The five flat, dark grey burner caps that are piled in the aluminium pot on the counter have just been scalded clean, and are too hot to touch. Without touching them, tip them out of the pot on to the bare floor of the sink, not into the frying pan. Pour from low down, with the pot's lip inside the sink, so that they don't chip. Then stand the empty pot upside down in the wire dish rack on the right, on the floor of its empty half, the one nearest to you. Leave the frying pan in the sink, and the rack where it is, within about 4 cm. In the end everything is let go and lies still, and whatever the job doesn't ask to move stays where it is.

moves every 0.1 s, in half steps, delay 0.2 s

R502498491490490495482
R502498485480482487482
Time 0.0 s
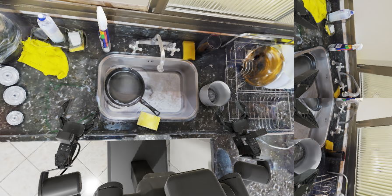C578 R632678274473526593596498529108e632697143 L467679270523526594597500476109e469694136

R511488486480480481468
R511486486480480483476e613446537
R513492486480480483474e607430525
R516504485478480482484
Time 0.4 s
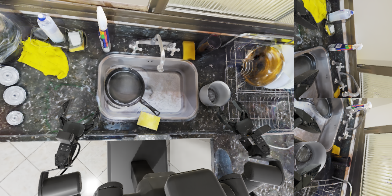C578 R631678270463541584591496542083e647693149 L467679270523526594597500476109e469694136

R507514481476478482484
R507518481476478482490
R508526483478480483494e558414498
R509528487481484487500e546422493
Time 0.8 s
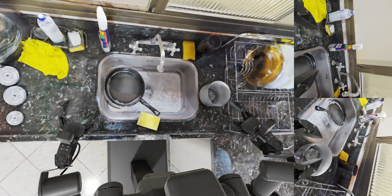C578 R632680266457558569582494556059e664679154 L467679270523526594597500476109e469694136

R506528486483488491500
R504514493490494495500
R503510495494494495500
R502512493492494494500
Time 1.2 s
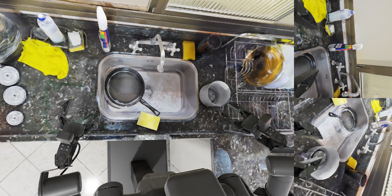C578 R633684264455569557575495566055e673665154 L467679270523526594597500476109e469694136

R502514493490494495500e518462503
R503510495493492496500e515462502
R507514494492492494500
R504514493492494494500
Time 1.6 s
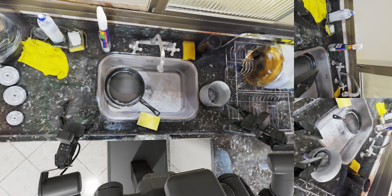C578 R633686263455573551572496569055e675661155 L467679270523526594597500476109e469694136

R501508496495496497500
hold
hold
hold
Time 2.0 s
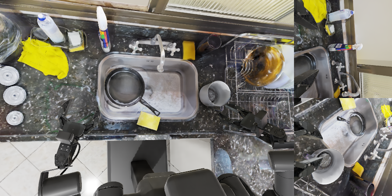C578 R634688261455576546569497572055e677657156 L467679270523526594597500476109e469694136

hold
R488520516
R474542531
R463552530
R468546526
R476532518
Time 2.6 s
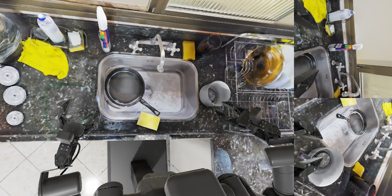C578 R631694266456576547570496572055e678657159 L467679270523526594597500476109e469694136

R482526516
R484524515
R485522513
R486516510
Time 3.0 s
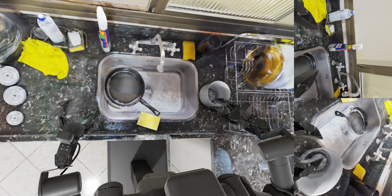C578 R627700270456576547569496572055e679657164 L467679270523526594597500476109e469694136

R488512510
R492510507
R495508504
R495508504500500500463
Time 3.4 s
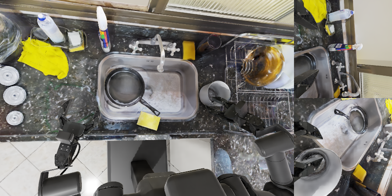C578 R624704272455577546569497572055e680656166 L467679270523526594597500476109e469694136

R493508506500500500463
R492508507500500500473
R493506506500500500490
R497502503500500500479
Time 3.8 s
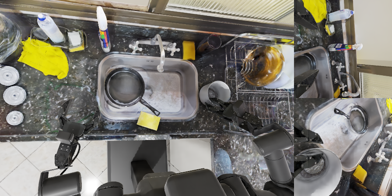C578 R624706273456577546569497572025e680656167 L467679270523526594597500476109e469694136

R498500501500500500481
R498500501500500500489
R498502499500500500491
R498502499500500500491
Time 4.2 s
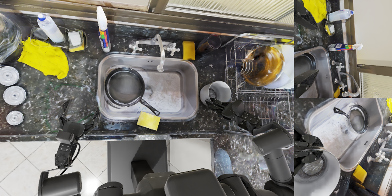C578 R623706274456577547569496572011e680656168 L467679270523526594597500476109e469694136

R498500499500500500491
R499500498
hold
hold
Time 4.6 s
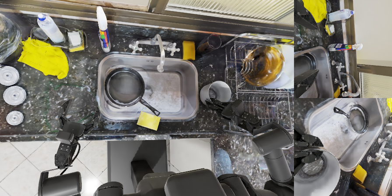C578 R623706274456577547569496572011e680656169 L467679270523526594597500476109e468694137

hold
R490472495498494501491 L515494502497506503492
R481444491500488500491 L530490502494514508492
R477426499504486499491 L533480505495516512494
R468428499506478498491 L537480506491518511489e426478541
R458438492506468498491 L543476506491522513492e416472554
R472462496506480498491 L523484506495514512494
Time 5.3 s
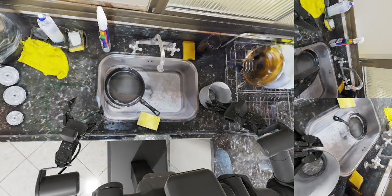C578 R618698270451577540562499578010e681653171 L473678270531532590594502467101e460692141

R473470493506478498491 L527484507495514510490
R458466485504468499491 L541482505491520511492
R453468483506464498491 L546474507492522515486e415438571
R457478481506464498491 L545474510492522515490e412416563
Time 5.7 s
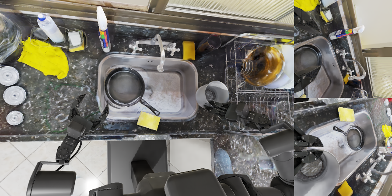C578 R610690266443577530546499589010e682649174 L481675270539541583589507454091e447687152

R459484481504464499491 L544480508488524516487
R459488481502462499491 L546480507487524514491
R461490482502464499491 L547480509490524515488
R461494482502464499491 L547482509490524515492e450374550
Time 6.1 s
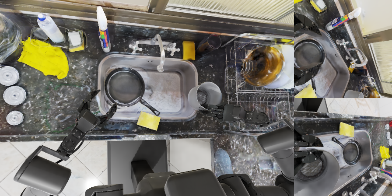C578 R600686261437576514520498598010e683644179 L492671271548551571579511439076e431671166

R462496484504464499491 L548486507489524514490e461360543
R464496485504464499491 L545492505487522514494
R463496486502462499491 L547496503486522515492
R463498488501462498491 L545494505488524516495
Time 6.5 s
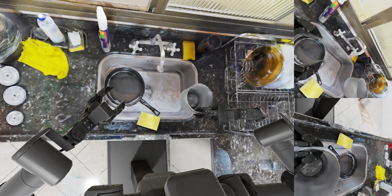C578 R592685255435576497492497600010e683637186 L502667272554561558565513425065e422646177

R463500488501464498491 L545494505488524516494
R461500487500464500491 L545498505486522517500
R461500489500464500491 L545500505486522517500
R462500490502462499491 L548498507487524514500
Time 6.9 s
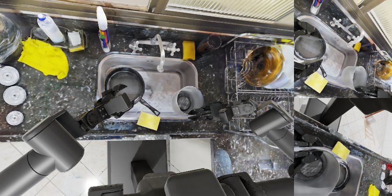C578 R584685252439576480465497594010e680627198 L513665273556571542549512414058e424617186

R458498494502462499491 L550498506487524514500
R457496496502464499491 L548500507490524515500
R455496497501464502491 L548498507490524515500
R455496497501462502491 L548498507487522514500
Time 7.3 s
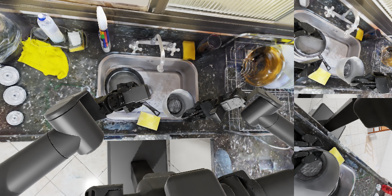C578 R576686249447577464441497581010e673618212 L523664274554580525532508406056e435597198

R456498498500466500491 L547498509489520512500
R460496499502472501491 L540500507493518511500
R467496501502476501491 L531500505494516508500
R480496504502486501491 L518500503497508505500
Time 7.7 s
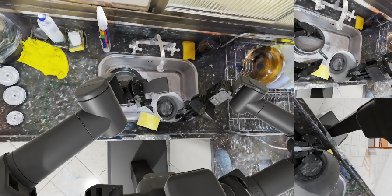C578 R568686247458576451423498564010e663615226 L532664274549587510516503401056e448587208

R482496503501490502491 L514500504497506503500
R482494503501488502491 L515498502495508504500
R478494502502488501491 L518500503497508505500
R480494504502490501491 L516500504497506505500
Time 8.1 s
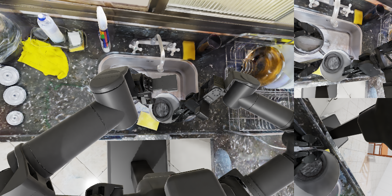C578 R565686247463576447416498555010e657614232 L536664275546589504509500400056e454585213

R482494503501490502491 L513500502497506503500
R482494503501490504491 L513498502497506503500
R482494501501492504491 L513500500497506503500
R486494502501494502491 L511500501
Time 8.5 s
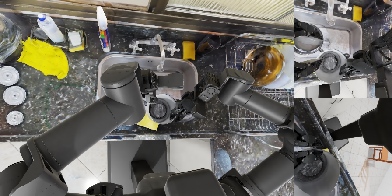C578 R562686247468577444412498548010e652614235 L539664275543590500504498400056e459583215

R490494503 L504500501
R493492504
R493492504
R492492502
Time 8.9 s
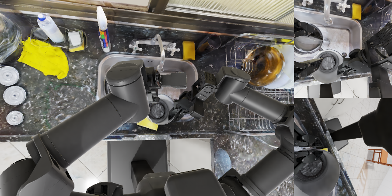C578 R561686247470576443411498545010e650615237 L540664275542591498502497400056e461583217

R494496502
R496498501
hold
hold
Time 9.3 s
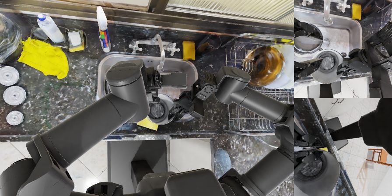C578 R560685247469576443411497545010e650615237 L540664275542591498502497400056e461583217

hold
L508522500
L518544499
L521556494
L523556493
L523554493
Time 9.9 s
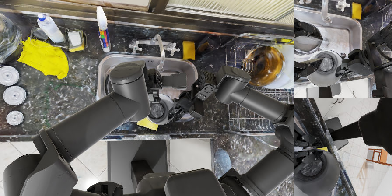C578 R560685247469576443411497545010e650615237 L543669276542591499503497400056e462584219

L519550492
L513534494
L511528495
L510526497
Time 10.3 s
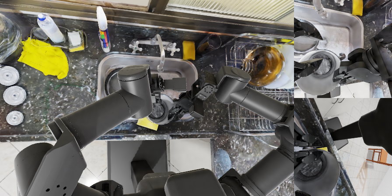C578 R560685247469576443411497545010e650615237 L547679275542591498502497400056e464587224

L509524495
L507520496
L505516496
L503512497
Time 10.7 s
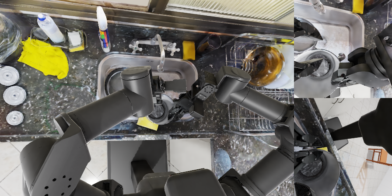C578 R560685247469576443411497545010e650615237 L549683275542591498502497400056e465589227

L504512499500500500462
L506514498500500500463
L506514498500500500472
L503510497500500500489
